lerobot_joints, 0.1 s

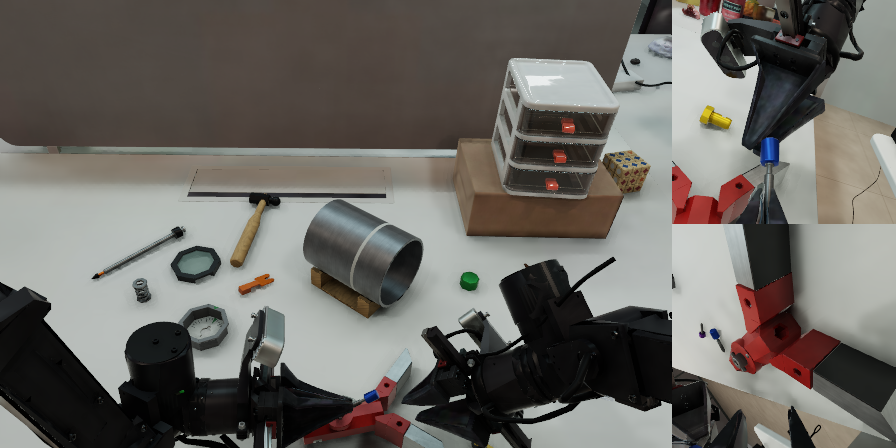R joints 20 89 49 -20 -37 54, 292 -88 73, 16 70 -70, -36 -62 -70, 22. L joints -26 114 35 72 60 -11, 280 -1 95, 7 -100 -6, -94 -8 33, 4. Camera -43 1 606, 77 0 -63, 0 -100 0
{"right_j1.pos": 20.3, "right_j2.pos": 89.1, "right_j3.pos": 49.2, "right_j4.pos": -19.7, "right_j5.pos": -37.1, "right_j6.pos": 54.1, "right_grip.pos": 25, "left_j1.pos": -25.7, "left_j2.pos": 114.2, "left_j3.pos": 35.4, "left_j4.pos": 71.8, "left_j5.pos": 59.9, "left_j6.pos": -11.5, "left_grip.pos": 4}

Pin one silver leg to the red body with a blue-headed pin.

{"right_j1.pos": 17.5, "right_j2.pos": 89.4, "right_j3.pos": 48.4, "right_j4.pos": -17.9, "right_j5.pos": -44.2, "right_j6.pos": 30.2, "right_grip.pos": 26, "left_j1.pos": -24.9, "left_j2.pos": 116.8, "left_j3.pos": 37.7, "left_j4.pos": 79.1, "left_j5.pos": 65.8, "left_j6.pos": -18.7, "left_grip.pos": 0}
